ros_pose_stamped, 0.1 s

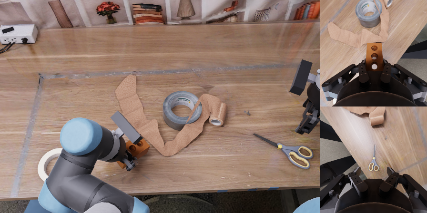R 399 -339 194, 0 1 -100, 85 -53 -1, 85. L 374 156 97, 25 -24 -94, -80 -60 -6, 48. Camera 25 84 891, 54 -4 -84, -8 -100 0
right_pose: {position: {x: 0.3990, y: -0.3395, z: 0.1937}, orientation: {x: -0.873, y: -0.487, z: -0.001, w: 0.004}}
right_gripper: {position: 0.0848}
left_pose: {position: {x: 0.3740, y: 0.1556, z: 0.0974}, orientation: {x: 0.876, y: -0.447, z: 0.171, w: 0.052}}
left_gripper: {position: 0.0477}

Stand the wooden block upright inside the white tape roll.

right_pose: {position: {x: 0.3990, y: -0.3397, z: 0.1937}, orientation: {x: -0.873, y: -0.487, z: -0.001, w: 0.004}}
right_gripper: {position: 0.0850}
left_pose: {position: {x: 0.3745, y: 0.1887, z: 0.1362}, orientation: {x: 0.859, y: -0.508, z: 0.021, w: -0.051}}
left_gripper: {position: 0.0076}
